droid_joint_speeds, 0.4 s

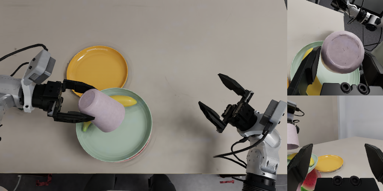R joints -5 -41 -10 8 61 0 68, 294 -184 216, 52 78 35, 84 -55 -4, 81. L joints -35 65 -7 -10 -62 48 -71, 243 75 231, -2 -97 -24, -97 -3 23, 61. Camera 89 -42 685, 37 2 -93, 6 -100 0

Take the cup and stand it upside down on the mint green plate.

[0.01, 0.00, 0.00, -0.04, 0.01, 0.03, -0.04, 0.00, -0.91, -0.02, -0.62, -0.58, 0.32, 0.69, 0.35, 0.44]
